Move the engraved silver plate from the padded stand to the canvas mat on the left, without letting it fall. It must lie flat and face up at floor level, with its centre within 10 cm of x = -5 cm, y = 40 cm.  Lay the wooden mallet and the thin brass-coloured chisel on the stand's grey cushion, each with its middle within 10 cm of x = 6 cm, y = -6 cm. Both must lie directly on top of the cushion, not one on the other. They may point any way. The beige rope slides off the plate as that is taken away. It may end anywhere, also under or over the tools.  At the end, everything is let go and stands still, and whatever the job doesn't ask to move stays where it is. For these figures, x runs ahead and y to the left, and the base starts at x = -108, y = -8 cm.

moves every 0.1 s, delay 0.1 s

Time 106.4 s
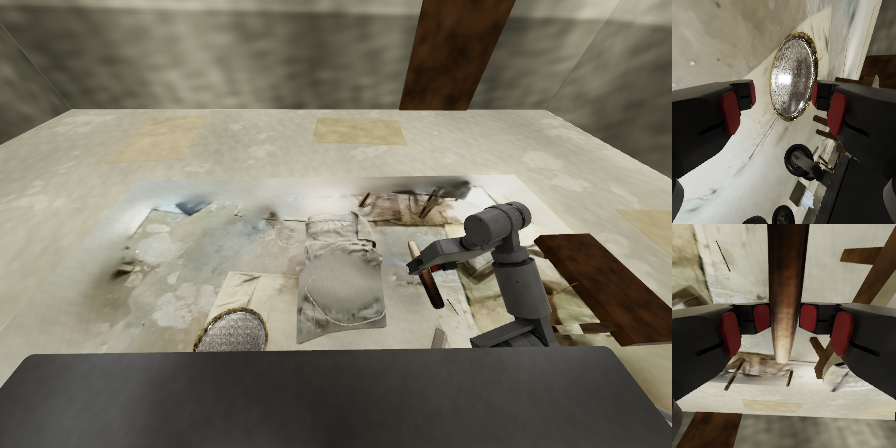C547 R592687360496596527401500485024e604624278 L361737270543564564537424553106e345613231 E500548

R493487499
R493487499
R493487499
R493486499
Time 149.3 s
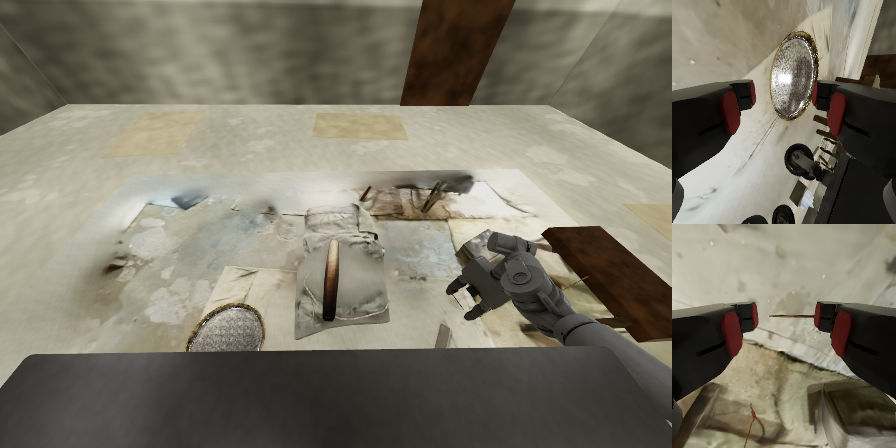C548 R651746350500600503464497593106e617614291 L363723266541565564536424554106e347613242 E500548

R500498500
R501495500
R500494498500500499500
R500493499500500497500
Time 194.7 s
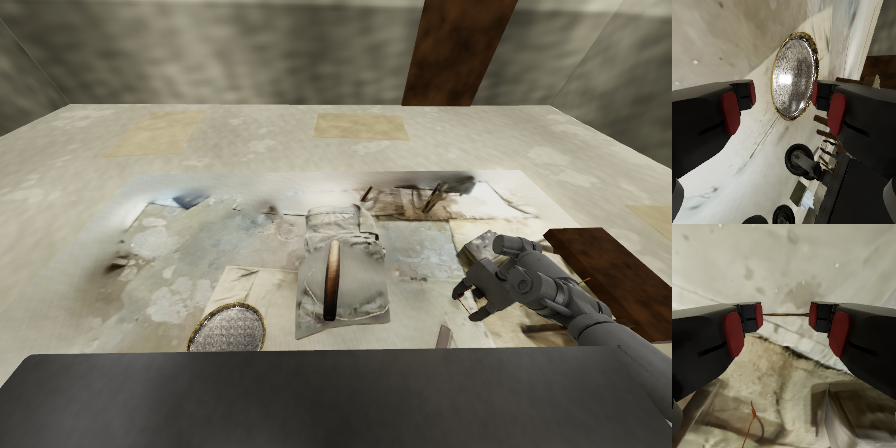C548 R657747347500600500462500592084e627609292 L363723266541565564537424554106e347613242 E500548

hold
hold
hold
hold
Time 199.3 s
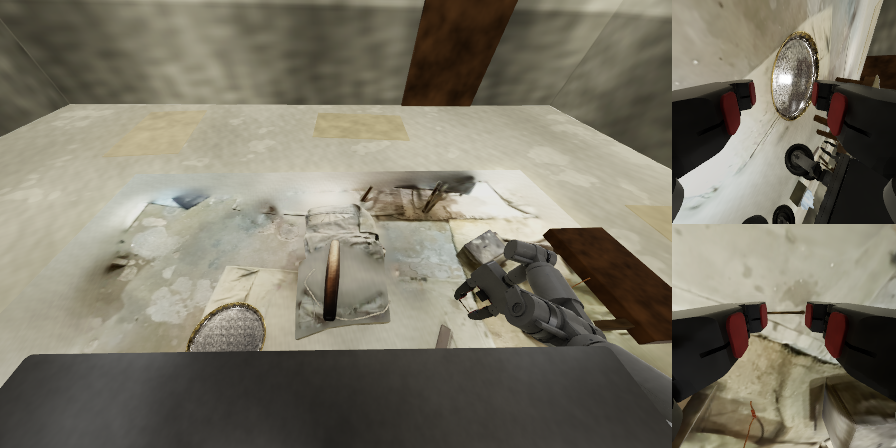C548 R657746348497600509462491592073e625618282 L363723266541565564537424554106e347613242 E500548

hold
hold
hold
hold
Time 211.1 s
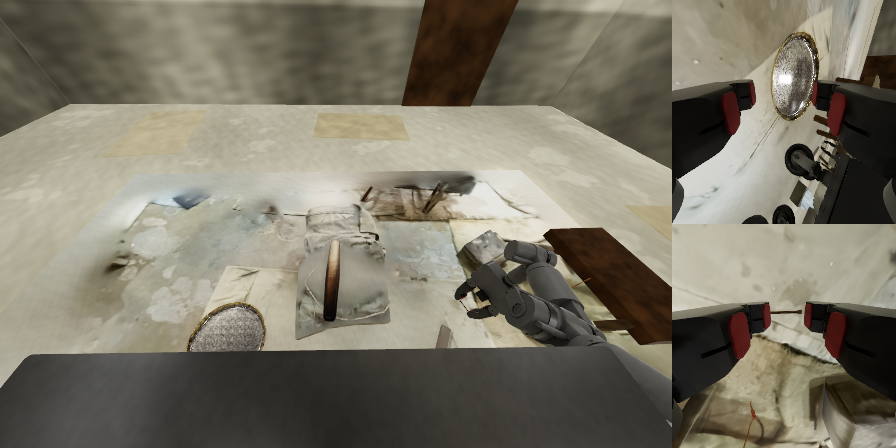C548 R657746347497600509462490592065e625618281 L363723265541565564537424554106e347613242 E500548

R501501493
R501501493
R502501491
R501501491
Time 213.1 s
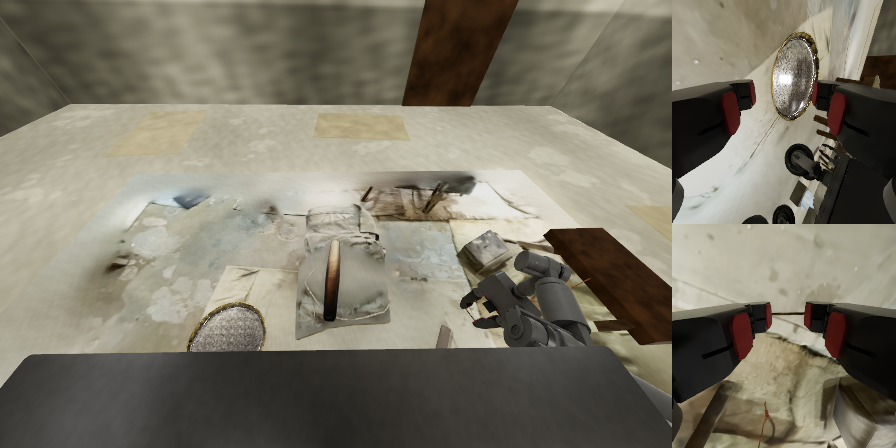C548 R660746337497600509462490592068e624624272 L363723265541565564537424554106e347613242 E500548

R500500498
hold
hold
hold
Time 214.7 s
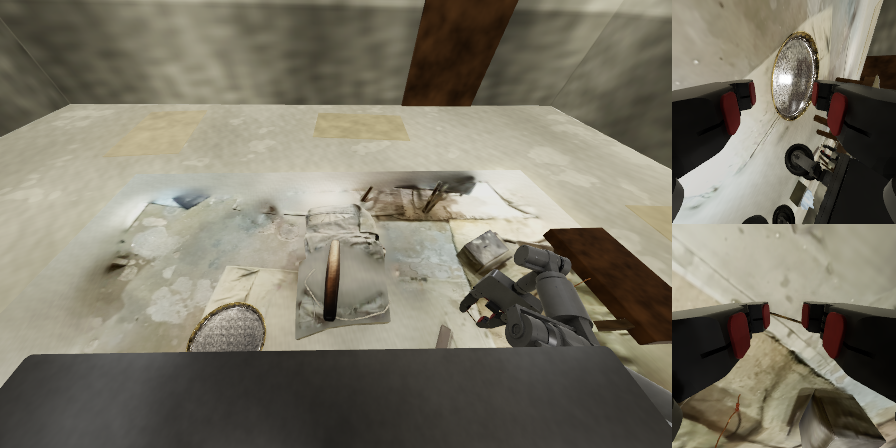C548 R658743336496600504431494572052e626622275 L363723266541565564537424554106e347613242 E500548

R498500505500481499500
R499500505499482499500
R499500505499482499495
R499500505500482499490
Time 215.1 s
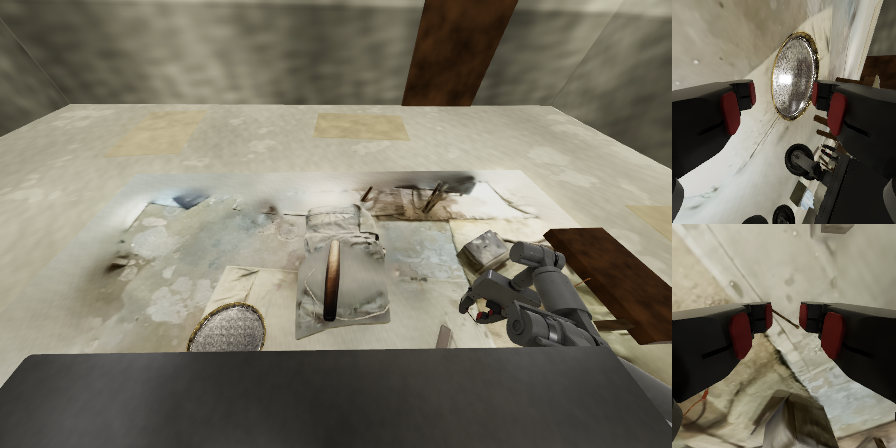C548 R658743338496600502413496550036e627620277 L363723266541565564537424554106e347613242 E500548

R499500505500481499500
R499500505500481499500
R499500505500482499490
R499500505499482499494
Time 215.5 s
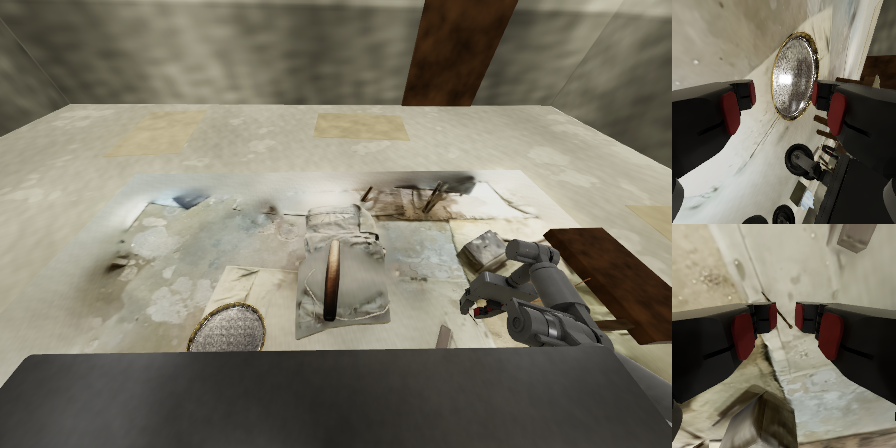C548 R657743340497600501403497524019e628618280 L363723266541565564537424554106e347613242 E500548

R499500504499481499507
R499501503500481499495
R499502504500481499500
R499503504500482499500
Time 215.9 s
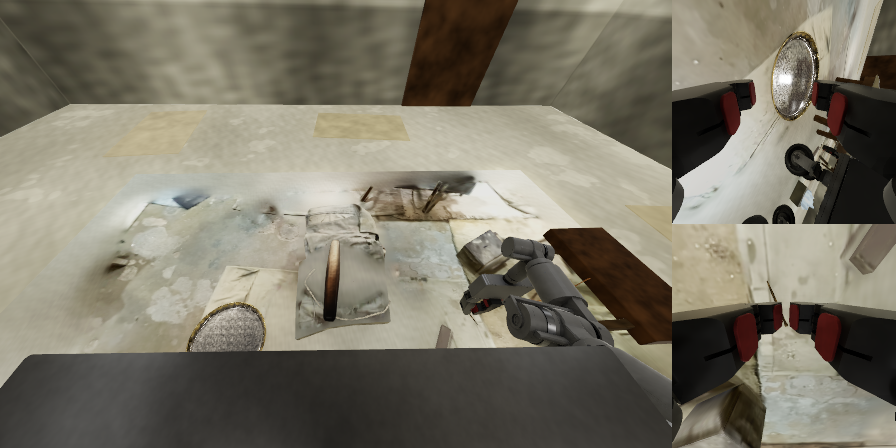C548 R657743341499600500400499495036e628617282 L363723266541565564537424554106e347613242 E500548

R499503502500483499491
R499504502500484500490
R500504501500488500500
R501503502501489500507
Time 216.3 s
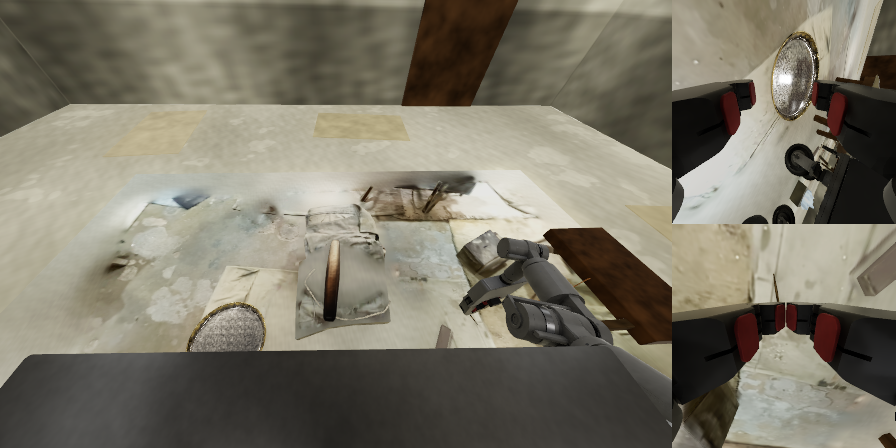C548 R656745341499600499404499473029e627616283 L363723266541565564537424554106e347613242 E500548

R500504501500487500500
R500503501500488500500
R500501502501495500500
R500501500500499500505
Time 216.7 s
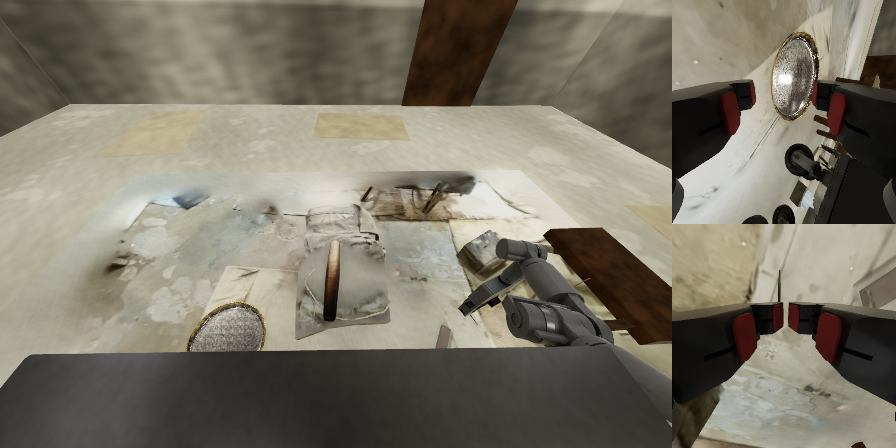C548 R656745343500600500409499458008e628615283 L363723266541565564537424554106e347613242 E500548

R501501500500500500512
R501500501500500500509
hold
hold
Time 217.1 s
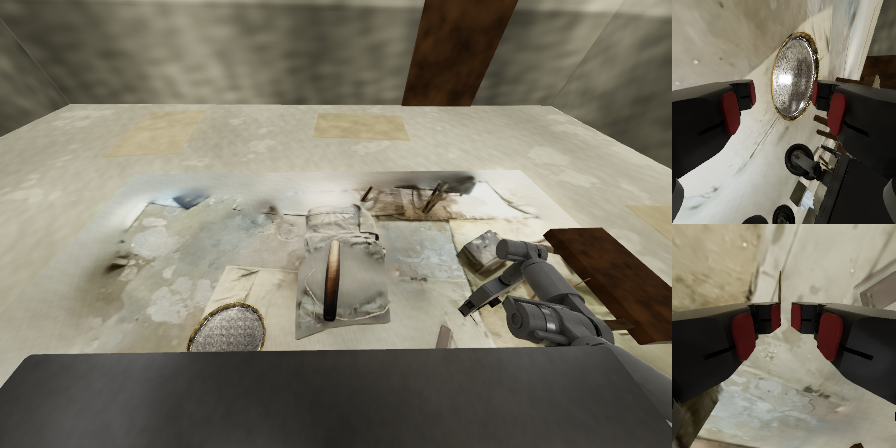C548 R656746342499600499409499459014e628615283 L363723266541565564537424554106e347613242 E500548

hold
R500500500500500500511
R500500500500500500509
hold
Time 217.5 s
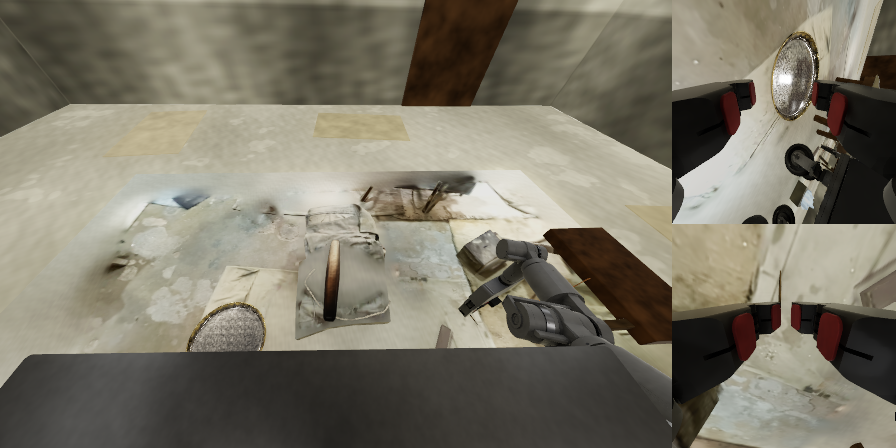C548 R656746342499600499409499459023e628615283 L363723266541565564537424554106e347613242 E500548

hold
hold
R500501500500500500505
R500501500500500500515
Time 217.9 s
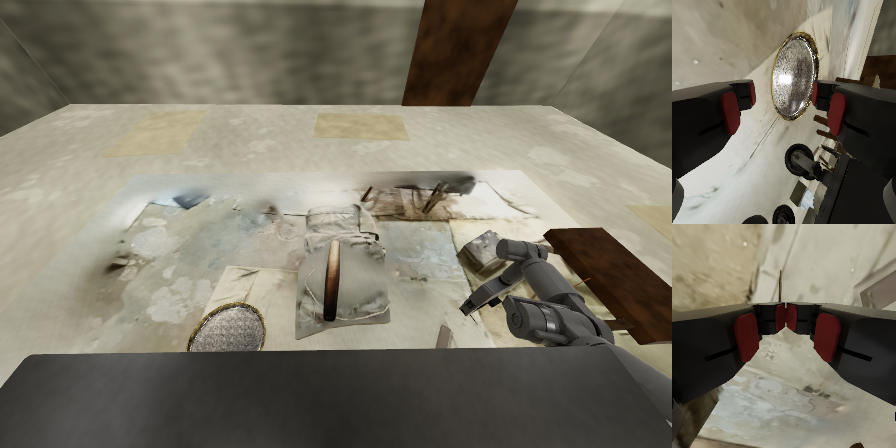C548 R656746342499600499409499459025e628615283 L363723266541565564537424554106e347613242 E500548

hold
hold
hold
R500500500500500500506
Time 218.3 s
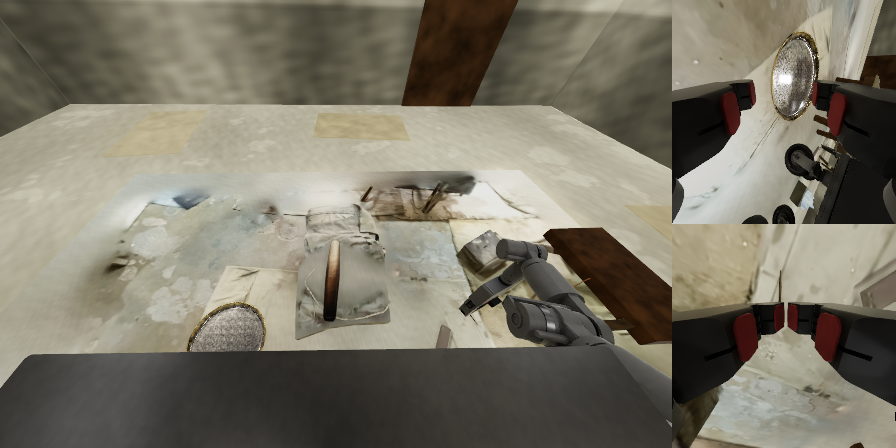C548 R656746342499600499409499459008e628615283 L363723266541565564537424554106e347613242 E500548

R500500500500500500511
R500501500500500500511
hold
hold
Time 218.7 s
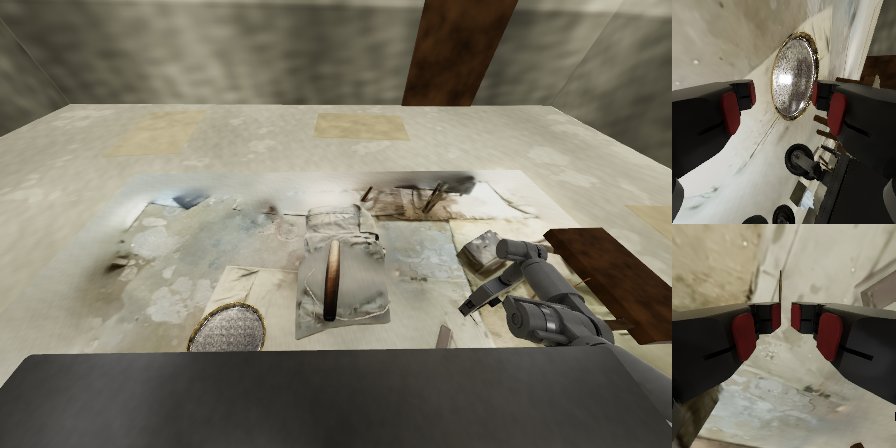C548 R656746342499600499409499459020e628615283 L363723266541565564537424554106e347613242 E500548

hold
R500500500500500500506
R500500500500500500517
R500500499500500500509
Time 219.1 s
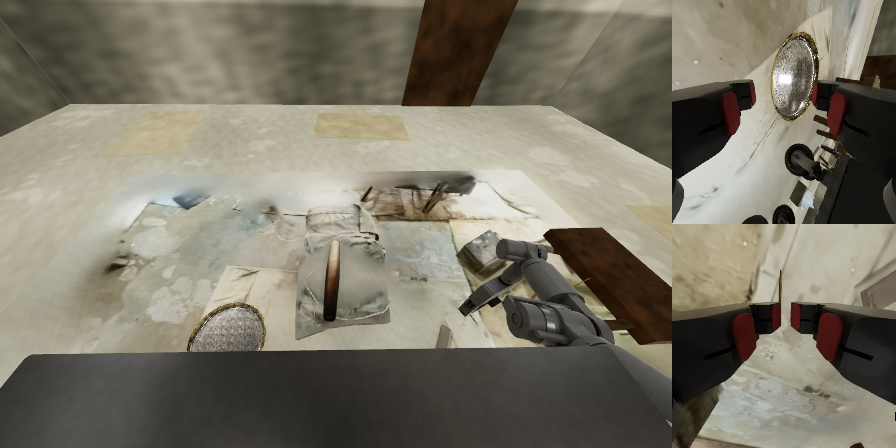C548 R656746342499600499409499459025e628615283 L363723266541565564537424554106e347613242 E500548

hold
hold
hold
R500501500500500500507
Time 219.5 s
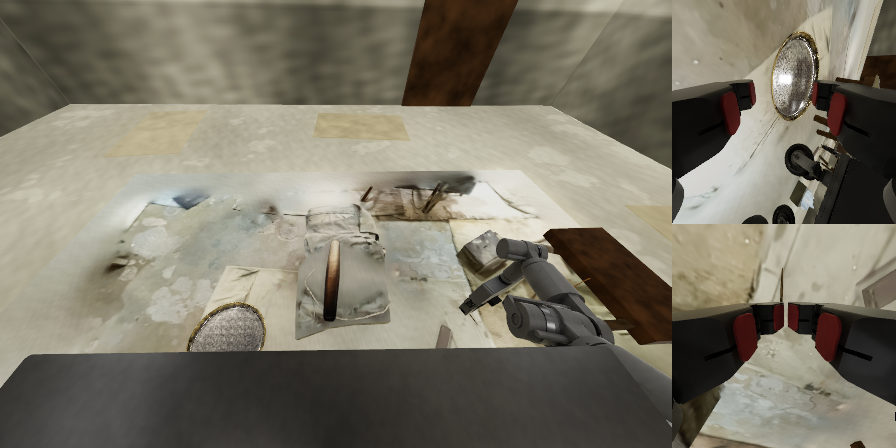C548 R657745343500600500409500459009e628615283 L363723266541565564537424554106e347613242 E500548

R500501500500500500510
hold
hold
hold
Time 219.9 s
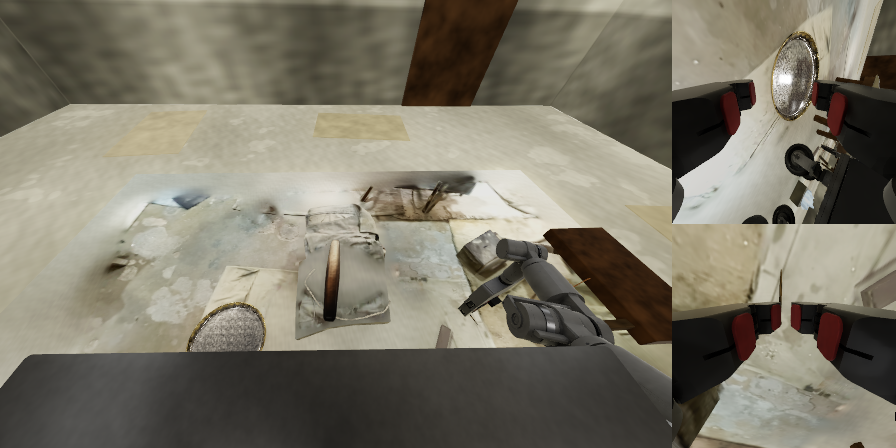C548 R656746342500600499409499459019e628615283 L363723266541565564537424554106e347613242 E500548

hold
R500500500500500500508
R500500501500500500510
hold
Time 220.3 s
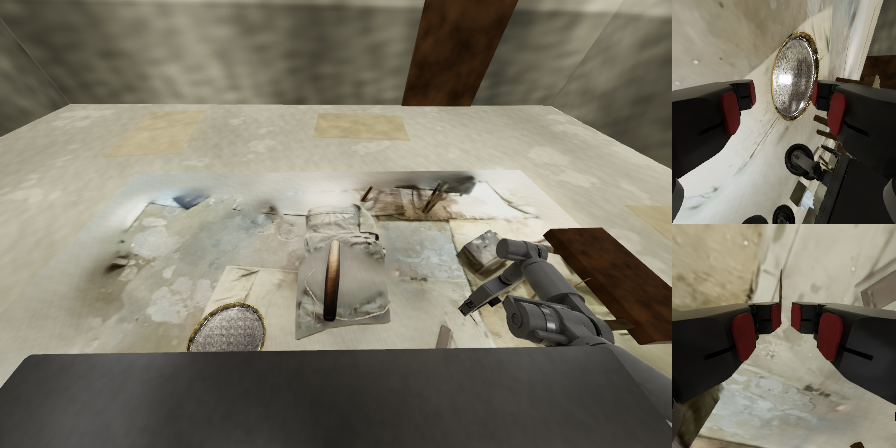C548 R656746342500600499409499459024e628615283 L363723266541565564537424554106e347613242 E500548

hold
hold
R499500500500500500508
R500500500500500500508
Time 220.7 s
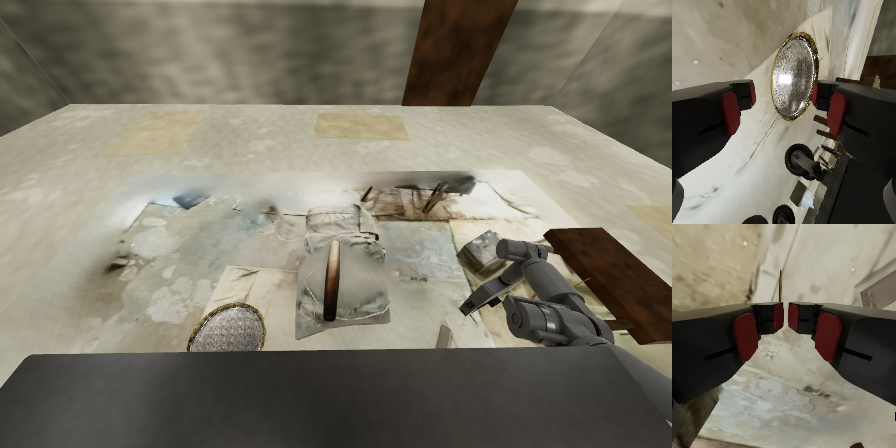C548 R656746342500600499409499459025e628615283 L363723266541565564537424554106e347613242 E500548

hold
hold
hold
hold
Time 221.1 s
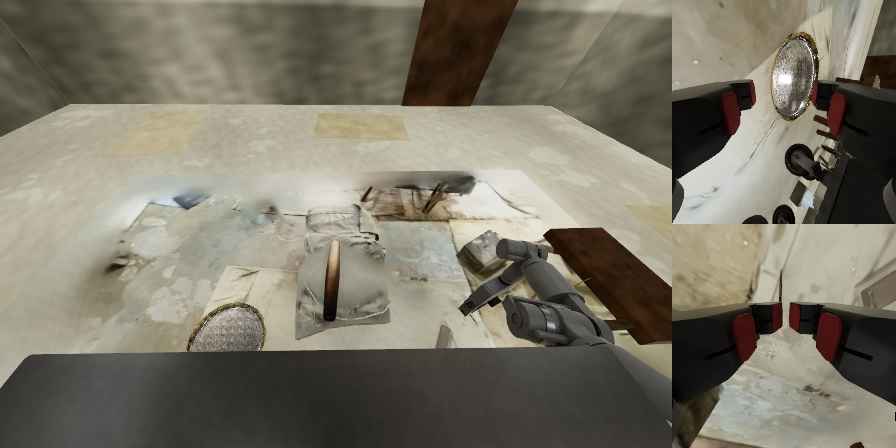C548 R656746342500600499409499459013e628615283 L363723266541565564537424554106e347613242 E500548

R500501500500500500511
R500501500500500500508
hold
hold
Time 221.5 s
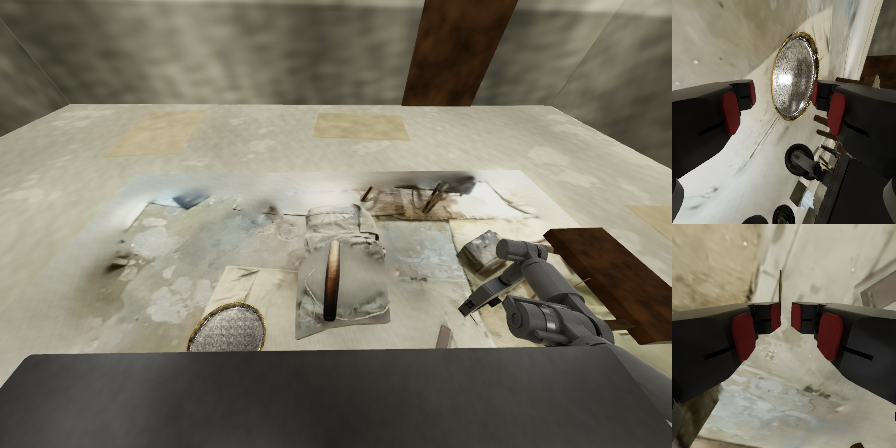C548 R656746342499600499409499459014e628615283 L363723266541565564537424554106e347613242 E500548

hold
R500500500500500500517
R500500499500500500509
hold
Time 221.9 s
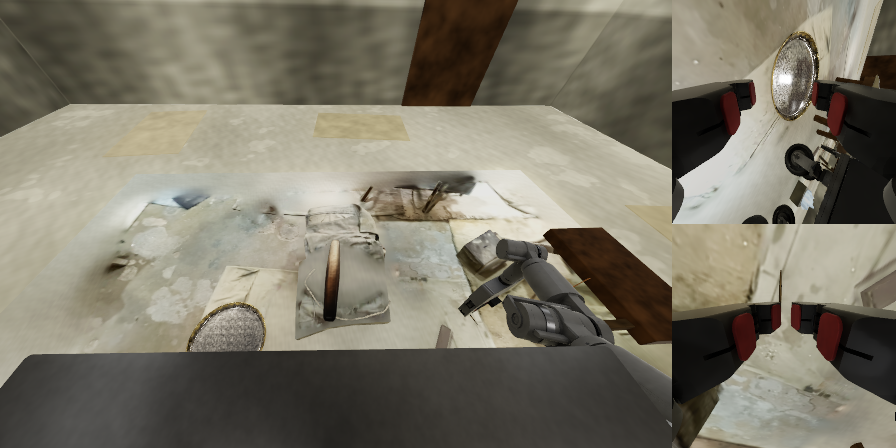C548 R657746343500600499409499459024e628615283 L363723266541565564537424554106e347613242 E500548

hold
hold
R500500500500500500505
R500500500500500500510
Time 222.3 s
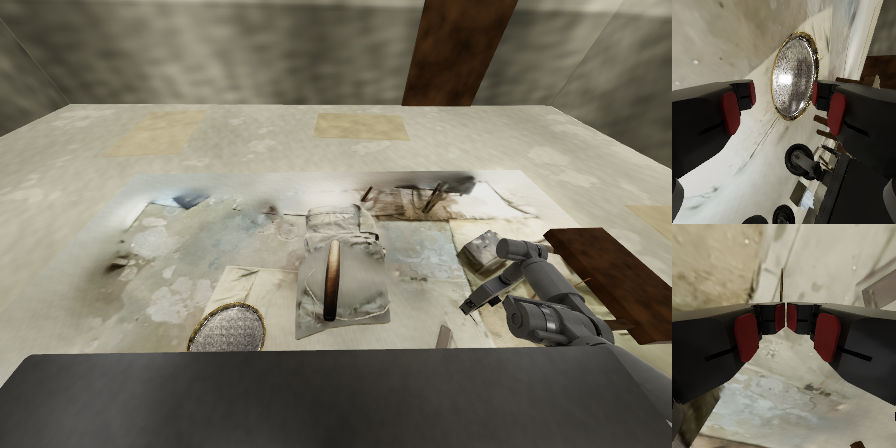C548 R657745343500600500409500459022e628615283 L363723266541565564537424554106e347613242 E500548

R500500500500500500511
hold
hold
hold
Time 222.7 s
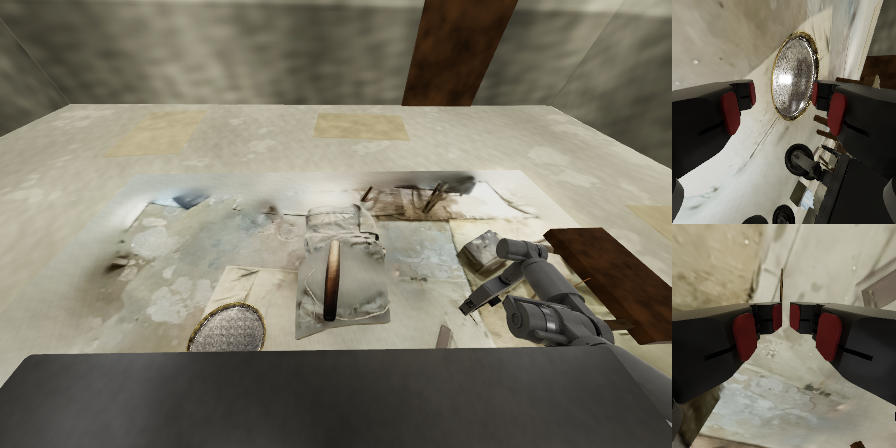C548 R657745343500600500409500459013e628615283 L363723266541565564537424554106e347613242 E500548

R500501500500500500505
R502501501500500500511
R504500502500500500510
R504501501
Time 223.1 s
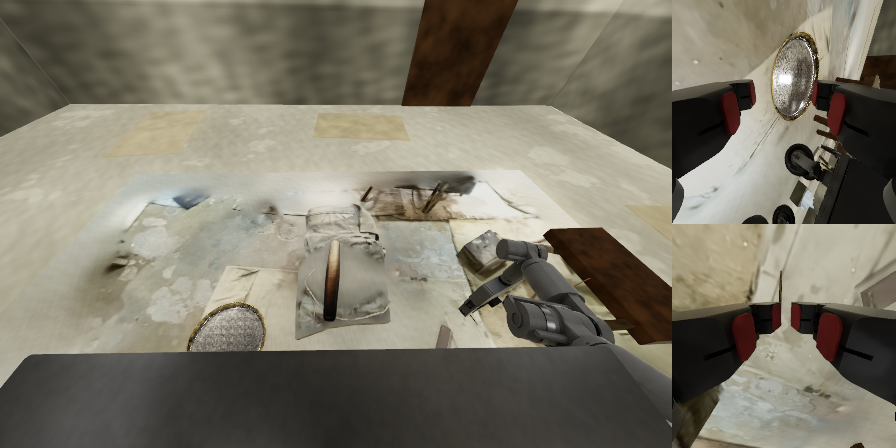C548 R657746342499600499409499459022e628615284 L363723266541565564537424554106e347613242 E500548

R503500502
R503501501
R503502501500500500508
R503502502500500500505
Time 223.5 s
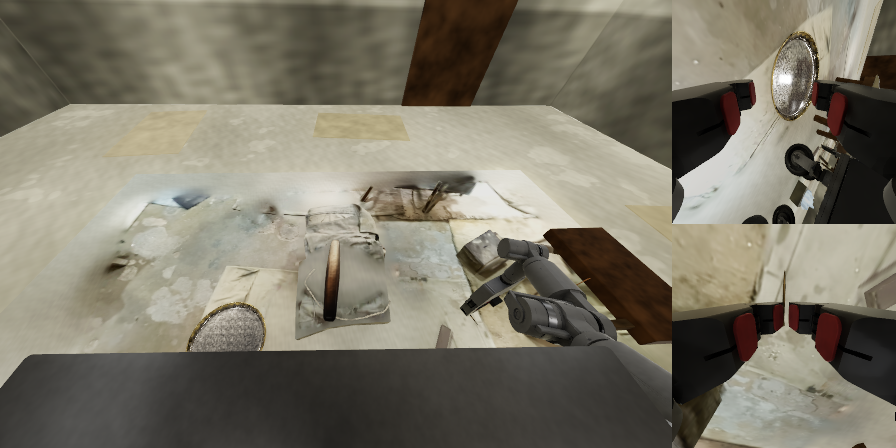C548 R658746343499600499409499459022e629613285 L363723266541565564537424554106e347613242 E500548

R502503502500500500505
R501504501500500500493
R501503500
R500503500
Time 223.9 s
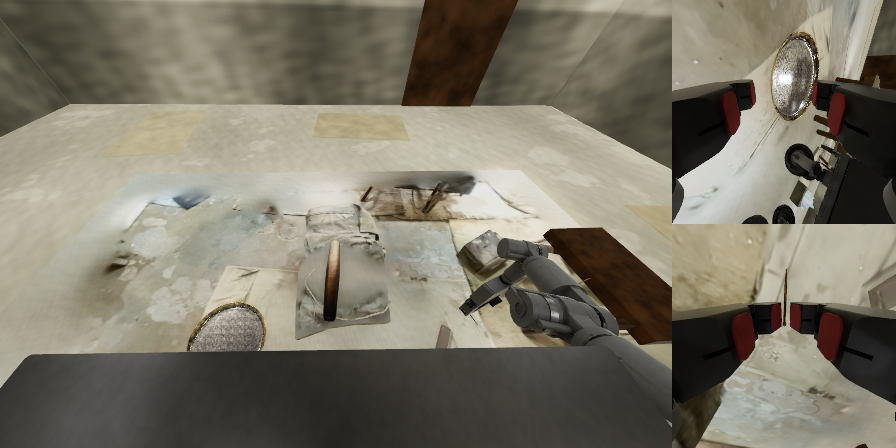C548 R659747343499600499409499459014e629612287 L363723266541565564537424554106e347613242 E500548

R500503500
R500502500
R500502500
hold
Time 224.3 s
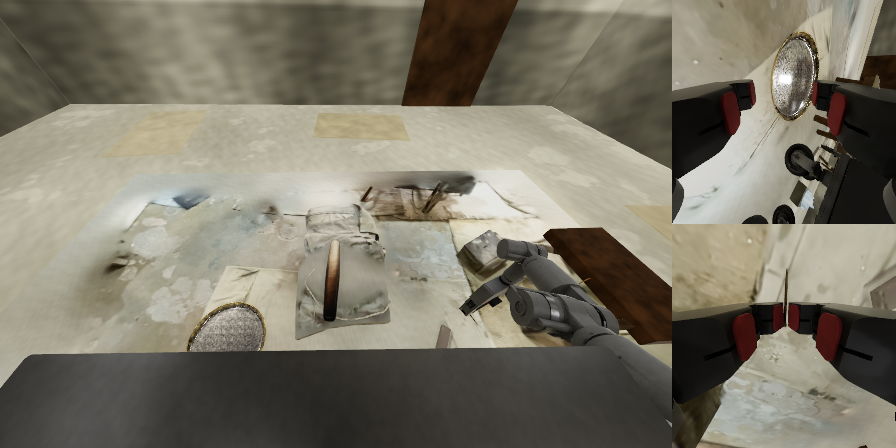C548 R659748343499600499409499459011e629611287 L363723266541565564537424554106e347613242 E500548

hold
hold
hold
hold
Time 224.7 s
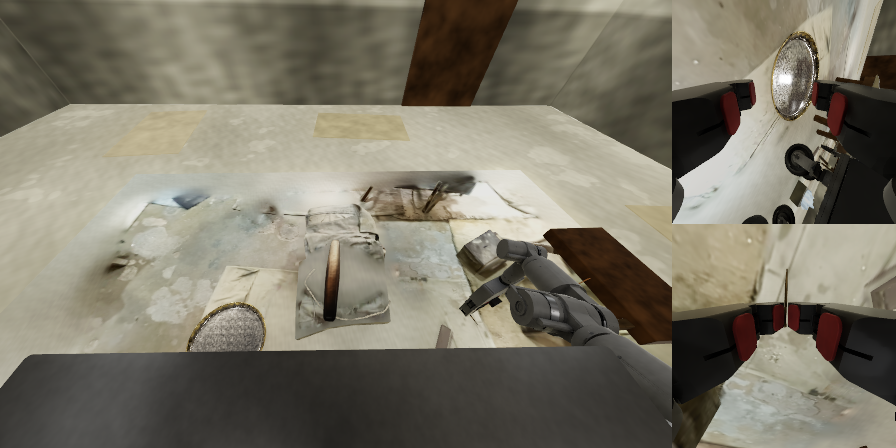C548 R659748343499600499409499459006e629611287 L363723266541565564537424554106e347613242 E500548

hold
hold
R500500501500500500507
hold
